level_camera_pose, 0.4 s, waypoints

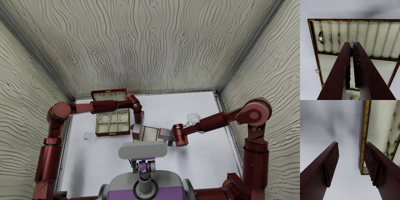R 119 1075 293, -5 100 5, -98 -6 18, 31. L -80 1075 335, -2 98 -18, 16 18 97, 3. Camera 1142, -1 87 49, 100 1 0
R530769323495600505402494518031 L480769334498598482516518597003

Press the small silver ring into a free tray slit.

R530769323495600504402494518030 L480770334498599486515514598000
